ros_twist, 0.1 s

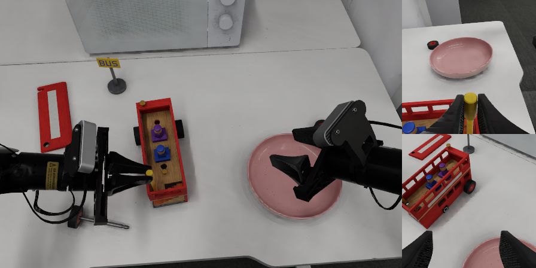R 256 -217 228, 57 60 -56, 70 -72 -6, 61. L 249 26 179, 7 -94 -35, -99 -4 -11, 11. Camera 0 -54 693, 53 -4 -85, -7 -100 0

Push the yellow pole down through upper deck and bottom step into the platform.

right_twist: {linear: {x: 0.000, y: 0.000, z: 0.000}, angular: {x: 0.00, y: 0.00, z: 0.00}}
right_gripper: {position: 0.060}
left_twist: {linear: {x: -0.001, y: 0.000, z: -0.017}, angular: {x: 0.00, y: 0.00, z: 0.00}}
left_gripper: {position: 0.006}
